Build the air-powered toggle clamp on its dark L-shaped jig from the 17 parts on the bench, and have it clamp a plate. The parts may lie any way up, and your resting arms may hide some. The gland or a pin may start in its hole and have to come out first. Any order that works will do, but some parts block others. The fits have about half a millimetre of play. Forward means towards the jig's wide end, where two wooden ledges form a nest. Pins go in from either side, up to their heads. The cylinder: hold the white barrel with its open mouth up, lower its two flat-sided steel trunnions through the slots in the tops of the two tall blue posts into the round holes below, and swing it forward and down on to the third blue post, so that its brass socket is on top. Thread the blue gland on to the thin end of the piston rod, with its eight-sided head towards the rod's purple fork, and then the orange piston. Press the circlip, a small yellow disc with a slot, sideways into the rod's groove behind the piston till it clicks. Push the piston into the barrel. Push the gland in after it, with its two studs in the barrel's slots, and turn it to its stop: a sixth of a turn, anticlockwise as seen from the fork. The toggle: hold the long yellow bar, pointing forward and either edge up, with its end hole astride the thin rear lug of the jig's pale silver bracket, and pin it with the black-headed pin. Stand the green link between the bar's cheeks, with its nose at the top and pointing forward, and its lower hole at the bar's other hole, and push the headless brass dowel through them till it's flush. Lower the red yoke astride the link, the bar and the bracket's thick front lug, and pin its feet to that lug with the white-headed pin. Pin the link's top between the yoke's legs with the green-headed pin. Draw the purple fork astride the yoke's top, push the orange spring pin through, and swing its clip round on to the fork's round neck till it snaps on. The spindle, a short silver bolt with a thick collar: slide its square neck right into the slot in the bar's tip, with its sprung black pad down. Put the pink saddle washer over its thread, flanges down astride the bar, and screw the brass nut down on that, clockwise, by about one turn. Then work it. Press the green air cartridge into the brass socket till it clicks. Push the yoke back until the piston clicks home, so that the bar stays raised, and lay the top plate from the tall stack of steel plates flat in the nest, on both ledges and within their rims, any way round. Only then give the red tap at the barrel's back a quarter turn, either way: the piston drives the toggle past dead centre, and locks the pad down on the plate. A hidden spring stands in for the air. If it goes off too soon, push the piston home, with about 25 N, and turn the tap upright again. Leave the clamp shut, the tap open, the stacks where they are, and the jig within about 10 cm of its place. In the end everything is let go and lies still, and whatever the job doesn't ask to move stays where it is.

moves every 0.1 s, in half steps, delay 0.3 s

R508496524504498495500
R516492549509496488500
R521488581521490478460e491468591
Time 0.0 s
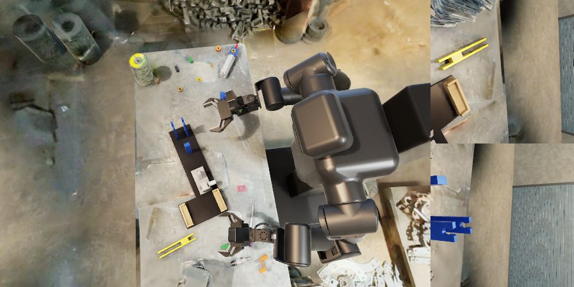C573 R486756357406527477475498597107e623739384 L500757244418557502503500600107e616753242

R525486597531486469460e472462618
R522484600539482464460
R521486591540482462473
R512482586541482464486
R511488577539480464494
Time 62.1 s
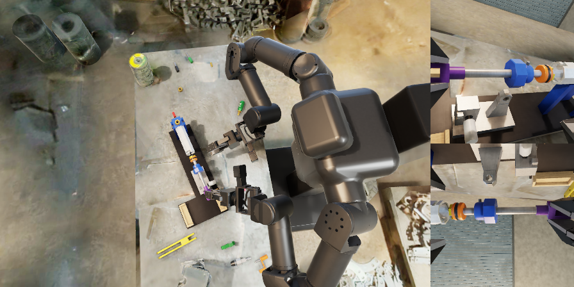C573 R495765325411522460479403492054e532719412 L494769282422560520563572528022e567730203

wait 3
L495500509502498501490
L492502516
L490502520
L491500518
L490498520
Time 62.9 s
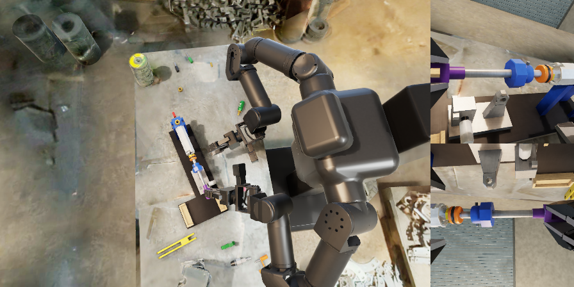C573 R495766325411522460479403492054e532720412 L493770284422560520563572529022e566731204

L490498520
L494500511
hold
hold
hold
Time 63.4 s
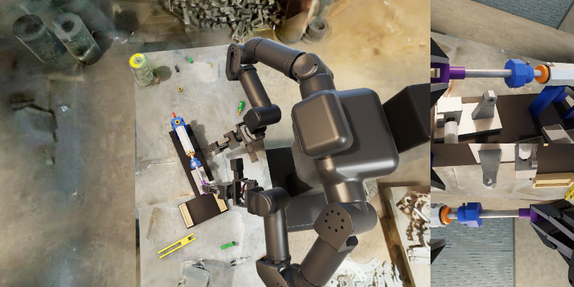C573 R495766325411522460479403492054e532720412 L491770288422559520563572530022e562734209

L490500522
L480500542
L476498551
L476498551
L483498539
L489498524
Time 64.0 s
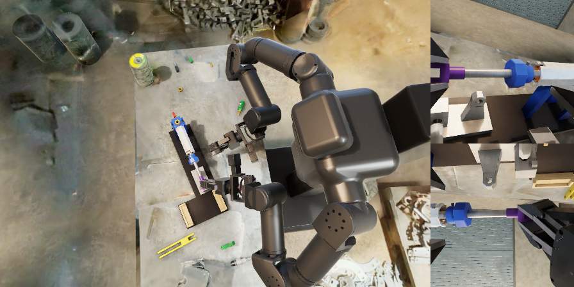C573 R495766325411522460479403492054e532720412 L488770294422559520563572530022e558735214

L490500522
L488500527
L487500529
L488498527
L491498524
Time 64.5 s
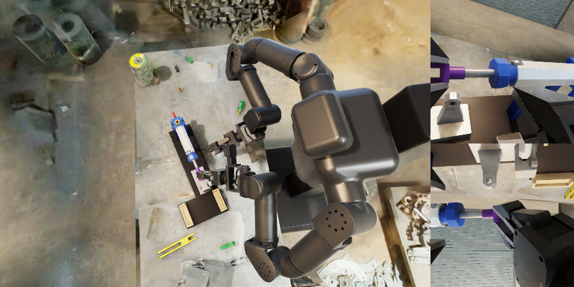C573 R495766325411522460479403492054e532720412 L485770302422559520563572529022e553737223

L490498522
L490498522e466480517
L490498520e464476516
L491496512
L497498503
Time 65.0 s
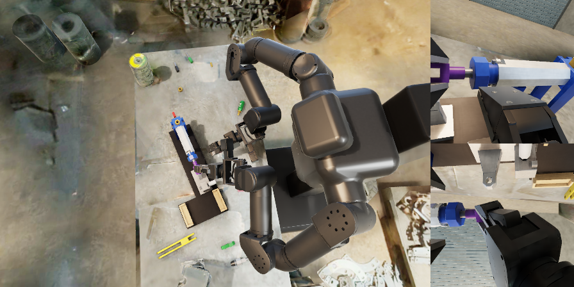C573 R495766325411522460479403492054e532720412 L482770309422559520562572530022e548737229

hold
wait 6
L499498502500500500514
L499498502500500500514
L499498502500500500512
L501504498
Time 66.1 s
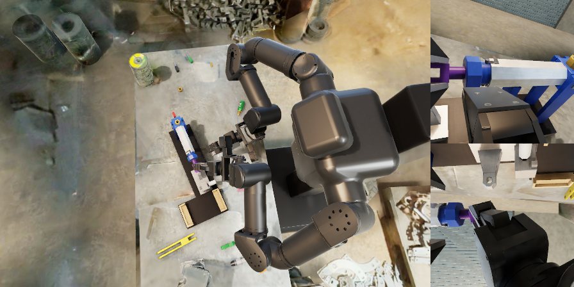C573 R495766325411522460479403492054e532720412 L481770310422560520563572529022e544735230

hold
L501504498
L501502498
L501502498
L503504497
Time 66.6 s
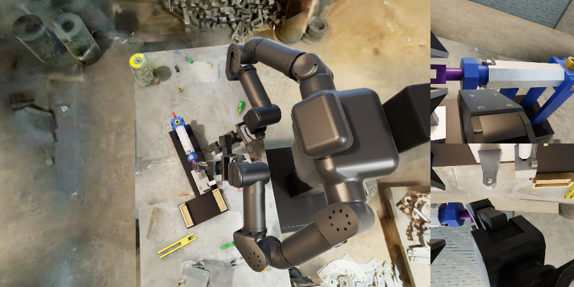C573 R495766325411522460479403492054e532720412 L481769311422559520562572530034e544734231

L503504497
L503504497
L503504497
L503504497
L501504496
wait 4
R496492500497492501500 L507496498
R491486501496484500500 L513492499
R486480520500476500500 L508482495
R488472532503472499500 L508482495
R493470559510476497500 L511482493
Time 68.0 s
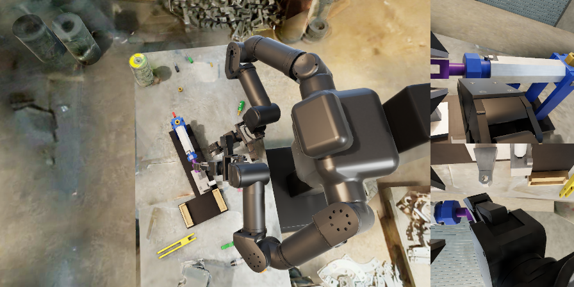C573 R494765324413521456479402494054e532715414 L483769311423560520563572529034e543733230

R498470574512482496500 L513480494
R501472582508494495500 L514478492
R502470580505502493500 L515478493
R503478555496510494500 L522474476502498501500
R498482533486516497500 L527470463504498500500
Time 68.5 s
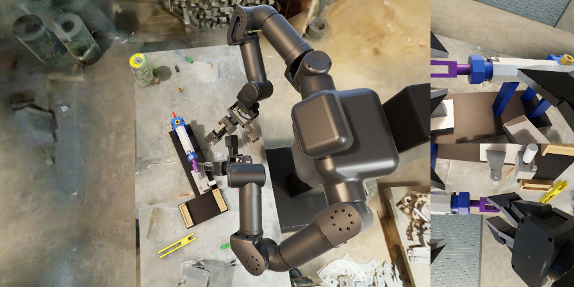C573 R494759332425526439478403486054e535690428 L487766310423560520563572529034e540729229

R501500496487512499500 L526462426516486497500
R497514475491512501500 L527458399526476495500
R503534435498506499500 L512472389533468493500e575454376
R499548429503510499500 L497484394534466494500e582440379
R502544422506510500500 L491498405526474495500
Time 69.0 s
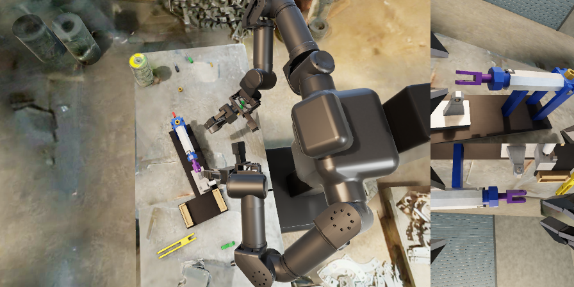C573 R493755344420525445475403493054e549687435 L494759298423560520563568539034e545726218

R501540430510514502500 L496508421519480494500
R504526439507512503500 L500510442511486498500
R503516452506512502500 L503510458504492500500
R490514470504508501500 L503506480
R480512480 L500502494
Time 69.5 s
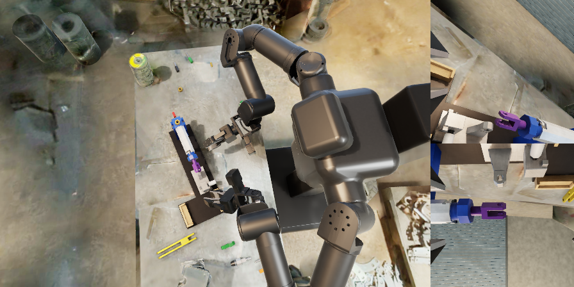C573 R491764330415526455476403490054e528705417 L494757277422561517554551566034e564716194

R484508496
R494500500
hold
hold
R478508490
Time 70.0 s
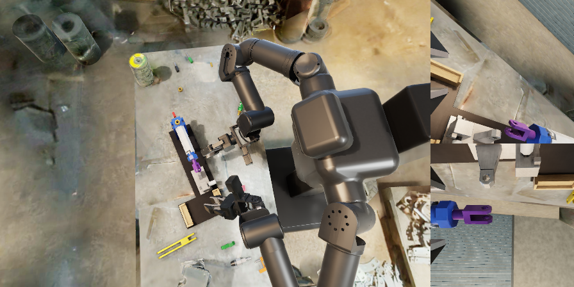C573 R489767322412525460477403489054e526716408 L495758271422561515552550569034e569713191

R456516481
R445514477
R448514478
R460510483
R468506488
R483502494
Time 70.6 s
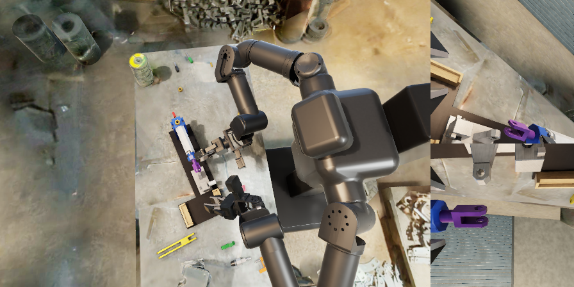C573 R482769319412526460477403489054e523715405 L494758271422560515552550569034e569713191

R494500498
R500500500500500500460
R500500500500500500460
R500500500500500500460
R500500500500500500461
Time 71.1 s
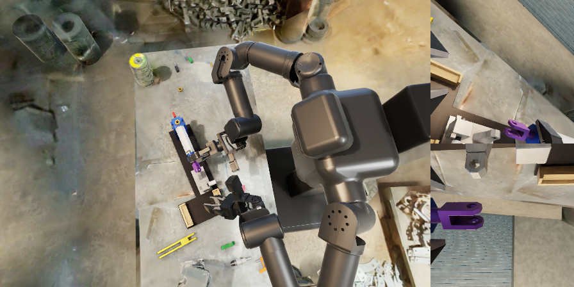C573 R476771316412526460477403489049e520714402 L494758271422560515552550569034e569713191

R500500500500500500461
R500500500500500500461
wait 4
R500498500495500509490
R499496497490500520490
R499500502488500525490
R501500503488500525490
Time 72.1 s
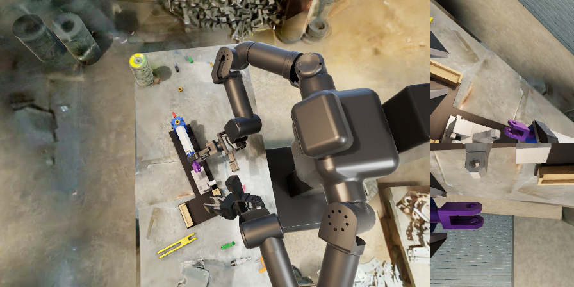C573 R476771316412524460478403490040e521715402 L494758271422560515552550569034e569713191

R500502504492500521490
R500502504494500515490
R496500511497502507490
R494502517
R491500518
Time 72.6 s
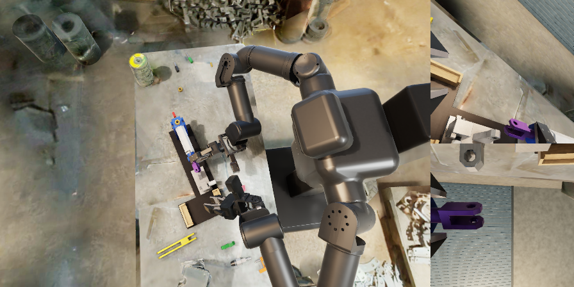C573 R475770316409502458498400499040e524721402 L494758271422560515552550569034e569713191

R490500520
R492500514
R497500507
R497500507
R497500507
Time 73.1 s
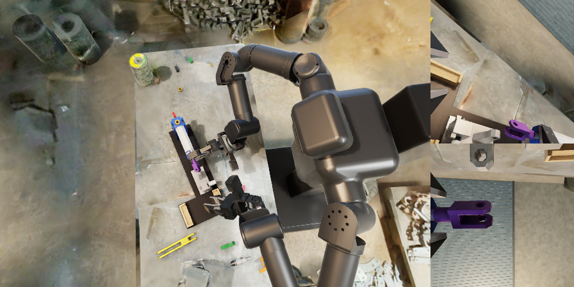C573 R474770319409500459500400500040e525720403 L494758271422560515552550569034e569713191

R497500507
R497500507
R497500507
R497500507
R498500506
R496500505
R496500505
R498500506
R497500507
R498500506506502489490
R499502502510504478490
R499502502512504473490
R499502504514502469490
R499502502515500465490
R501502503515500465490
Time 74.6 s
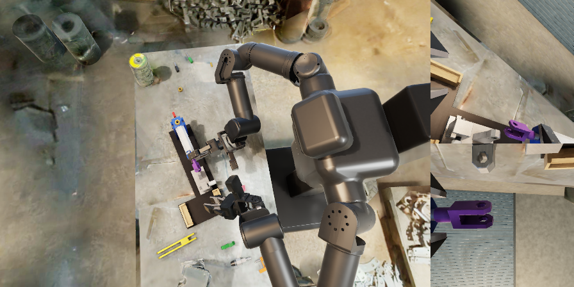C573 R474770319409512460489401496040e524717404 L494758271422560515552550569034e569713191

R501500503516500468490
R499500502516500468490
R499500502516500468490
R499500502516502468490
R499500502516502468490
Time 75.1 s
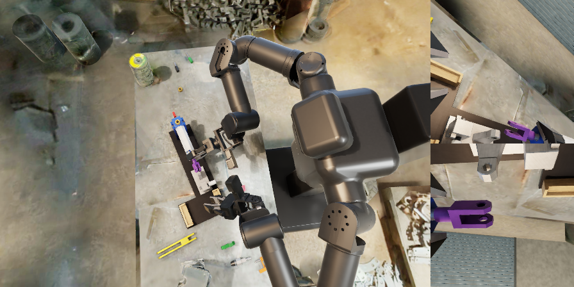C573 R475771319418544464459410482040e518706404 L494758271422560515552550569034e569713191

R499500502515500467490e472432479
R499500502515500467490e473428475
R499500502516500468490
R499500502516500470490
R500500500515500471490
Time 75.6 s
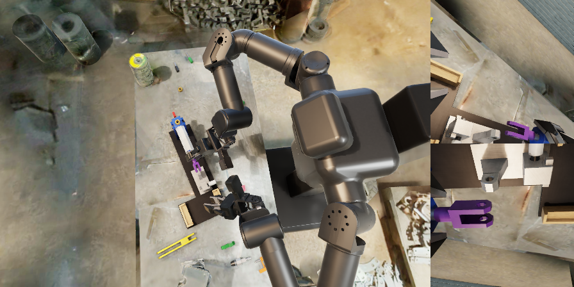C573 R476772319437572472434431472040e512693400 L494758271422560515552550569034e569713191

R498498499512500479490
R498498499508500484490
R498500499503500493490
hold
hold
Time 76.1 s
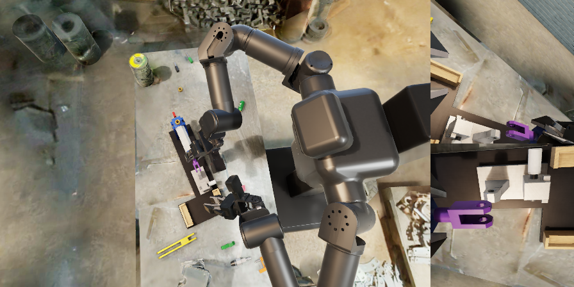C573 R476773320458589483419454464040e508681395 L494758271422560515552550569034e569713191

hold
R500500500502500501514
R500500500502500501510
R498500499500500500509
hold
hold
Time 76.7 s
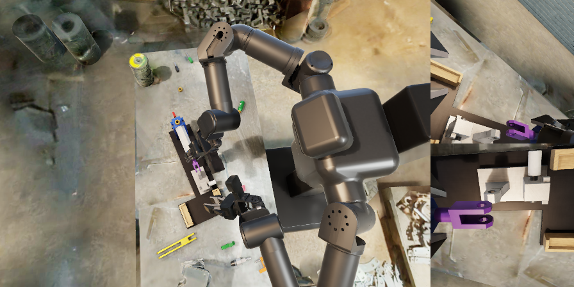C573 R476773320459590483418456464040e508680394 L494758271422560515552550569034e569713191

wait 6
R511478504 L491502484505490498500
R522456509 L483506470508482495500
R521442519 L478512455512468490505
R519440529 L479514454517458489505
R509446567504502500481 L478518457519454488500
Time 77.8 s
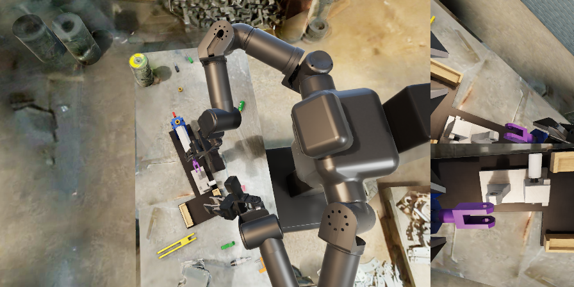C573 R478770321460590484417457464049e509678396 L494758270422561514550547573034e569714191

R501450599508502497481 L483522461523452485500
R492458623510504495487 L482524463523450485500
R488462632513504494500 L482526463520450486500
R482474637517506494500 L482532463522450487500
R476482636520508493500 L483536461523450485500e505536521
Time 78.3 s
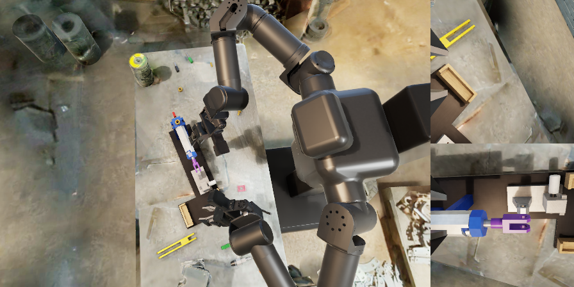C573 R481757337462592487416460463033e518667409 L489762259428569495521528594039e570717192

R470496636521510491500 L480546458521450484500e502536524
R462504635523512491500 L474552456523450485500
R460518633523510490500 L469562452520456486500
R459528630523508490500 L464568448515460489500
R459540630521510489500 L468564456510472491500
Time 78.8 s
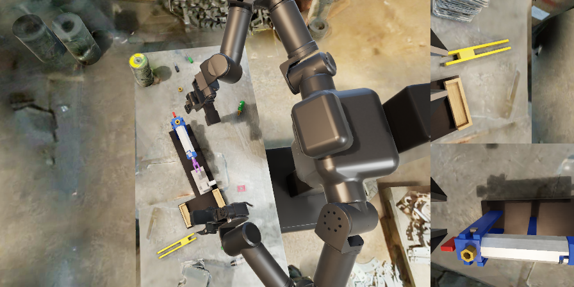C573 R476753371469595505412474461031e535659425 L484771250443580481478508597039e570725197

R459546626521508491500 L471556463507482494500
R462556623519508490500 L478542474503492497500
R465562620516506491500 L482532485
R464566619515504493500 L492518493
R469570616514506492500 L499506497
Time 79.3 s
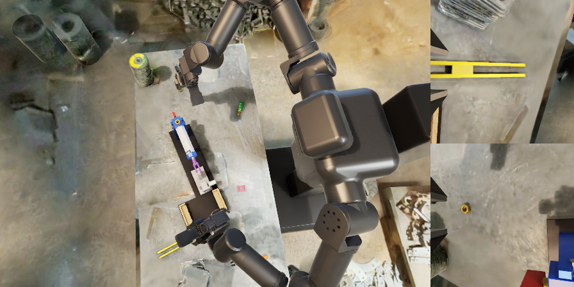C573 R465762403479595524408489463031e535659425 L476786240455586477454500589039e568730202

R470568608510504495500
R473566599508504497500
R480558582506502496500
R483550568505502498500
R488540543
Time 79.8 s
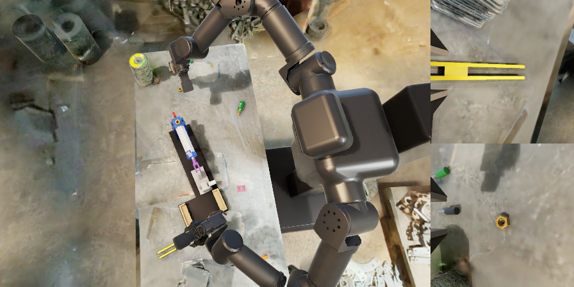C573 R457777429485593534406497465031e528667421 L474789238456587477454500589039e567730203

R494538521 Le494490493
R497522503 Le494490493
R498508499
R495500496
R495502496
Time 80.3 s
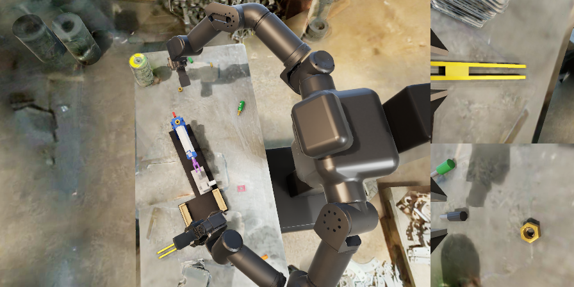C573 R453788444487592538406500467031e522677417 L474790238456587477454500589039e567730202

R498502495
R498500495
R497500497
R497500497
R497500497
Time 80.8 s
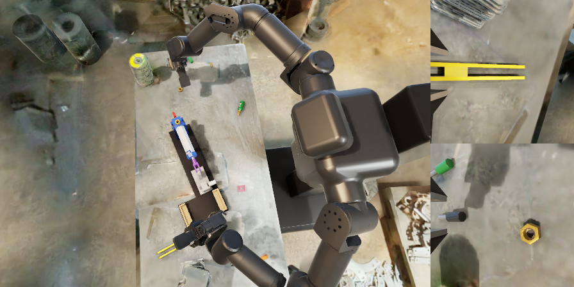C573 R453790445487592538406501467031e522678417 L474789238456587477454500589039e567729202

R497500497
R497500497
R497500497
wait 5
R496520509498498499500 L488522493
R494538517 L477544487
R498548523499498497500 L477554483
R499550521 L476552484
R499542519 L482540487
R501534513 L488530491
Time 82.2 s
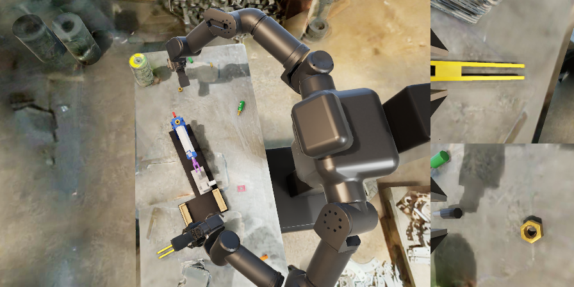C573 R451794446486592536406500465031e520683415 L471795237455586477454499589039e565730204

R499524508 L493516495
R500520506 L498506499
R500510504
R502504501
R501500498500498500469 L502502501497500501461
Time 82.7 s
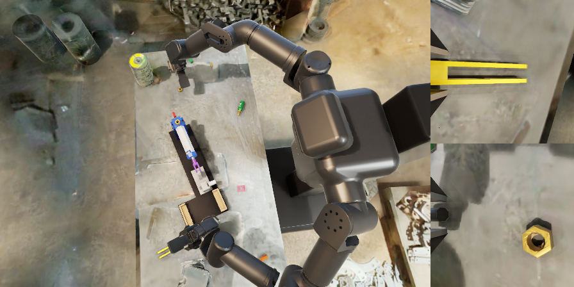C573 R450803450487592536406500465031e518693411 L467802234456587477453500589039e563732207

R501500498500498500469 L500502500499500502461
R502500501500500500481 L502502501500500500474
R502500505500500500485 L504502501501500498474
R503500503500500500485 L504502501501498498474
R503500503501500498485
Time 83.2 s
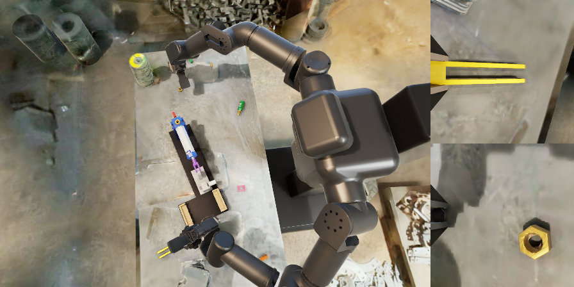C573 R450804449486592536407500464016e518694410 L467802234455586476454500589026e563732207

R503500503
hold
hold
hold
hold
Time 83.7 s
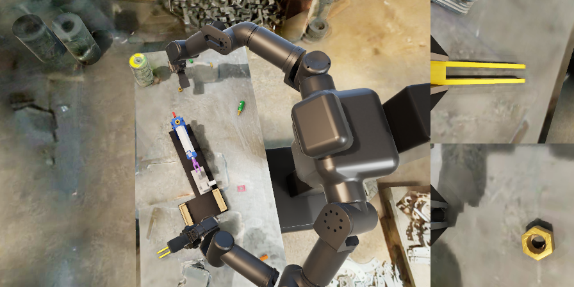C573 R450803450486592536407500464016e518694411 L467802234455586476453500588026e563732207

hold
R500476500 L503478499
R500452500 L503452499
R503442486499498504490 L502428507499508504490
R513446466497496503490 L503416514499512504490
R531446430492488503490 L522412527499532502490
R540440410489482507490 L535408537500550504490
R553444394484476509490 L539422532499558504490
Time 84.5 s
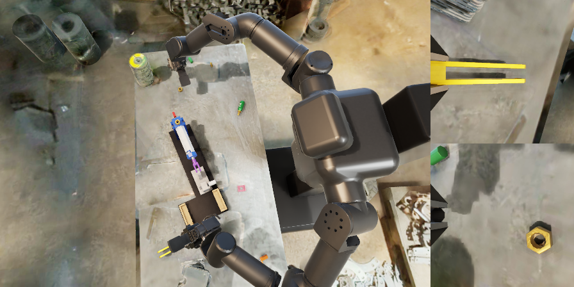C573 R452796448486592536407500463016e521685415 L470794236456587477455501590026e564728203

R557448389483472511490 L536438529499560502490
R564460387479466511490 L534452524497560501490
R567468386476462512490 L532462523497560501490e510466478
R570480388475460514490 L530472522497560501490e508476486
R569486385475458516490e573502532 L528474523499560502490
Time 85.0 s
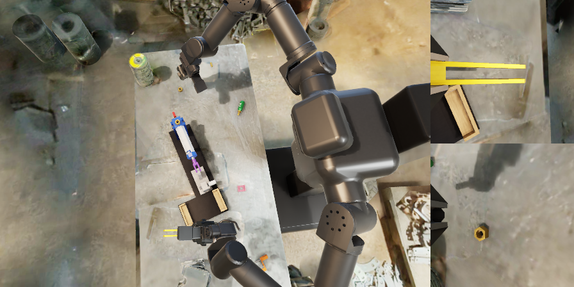C573 R464783424474594522417490445016e536669428 L480777245452588501502500600026e568717193

R572494384474456513490e546488515 L529480526499560502490
R572498384474452513490 L528486528499560504490
R572504390475452514490 L533496536497560501490
R572512388474452512490 L535502543498560499490
R569516385474452512490 L535512560498558499490
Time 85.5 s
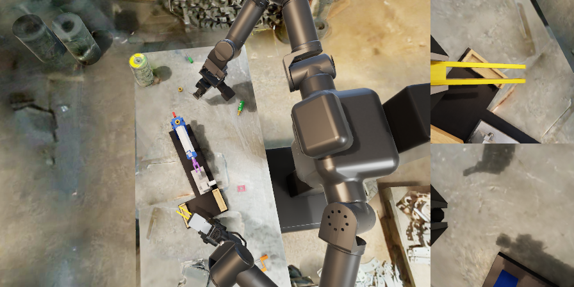C573 R482779395460591488448466422016e553668436 L490773252460588527556500583026e569710189

R566518382474454512490 L535522571497554501490
R553516388477460510490 L522534572500536500490
R540514395479466509490 L505542560500516500490
R523510410484474509490 L493532542502506501490
R510502418484480509490 L488520532e484530524
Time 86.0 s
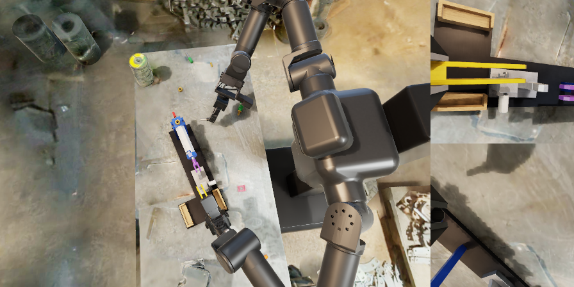C573 R497782368461580454487446417016e554672438 L498776265478589541588500548026e566708190

R501496396481478512490 L488508515e492520514
R504500375481472512490 L497500507
R501498372484476509490 L496496499
R490492379486482508490 L496496499
R484490400491488507490 L496496499
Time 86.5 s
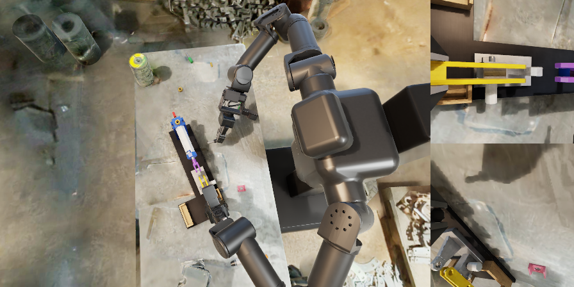C573 R506786341473569432516434427016e569710435 L498783275481588543591500541026e561715195

R481490420494492504490 L496496499
R473492451497494503490 L496496499
R468494473
R476496489
R492496493
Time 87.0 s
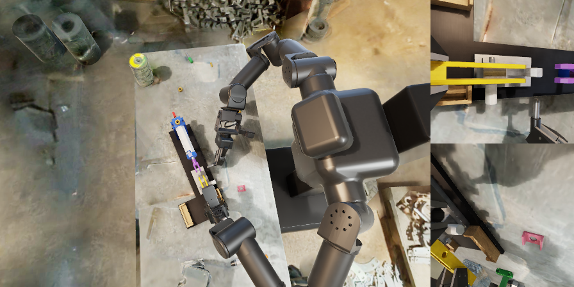C573 R505786316480562424528430435016e564730422 L498783275481588543591500541026e561715195

R500498496
R500498496
hold
hold
hold
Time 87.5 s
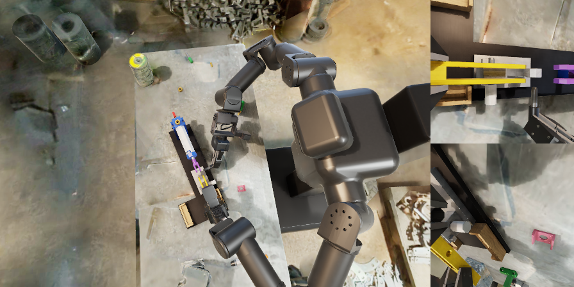C573 R501785314480562424529430435016e560732419 L497783275481588543591500541026e561715195

hold
L498500506
L495500509
L490500515
L490502515
L496500511
L499500504
hold
